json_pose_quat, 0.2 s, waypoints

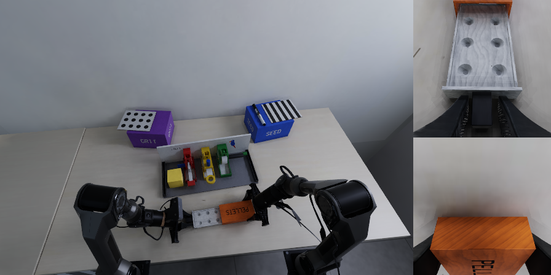R 207 -141 16, -5 50 -86, -100 -10 0, 72. L 180 101 11, 7 -77 -64, -100 -9 0, 29. Camera -77 17 874, 62 -1 -79, -6 -100 -3
{"right": {"position": [0.207, -0.141, 0.016], "rotation": [0.177, -0.715, 0.648, 0.193], "gripper": 0.072}, "left": {"position": [0.180, 0.101, 0.011], "rotation": [0.285, 0.667, -0.612, 0.315], "gripper": 0.029}}

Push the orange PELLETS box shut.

{"right": {"position": [0.211, -0.142, 0.017], "rotation": [0.181, -0.701, 0.664, 0.189], "gripper": 0.043}, "left": {"position": [0.184, 0.079, 0.013], "rotation": [0.284, 0.670, -0.610, 0.315], "gripper": 0.030}}
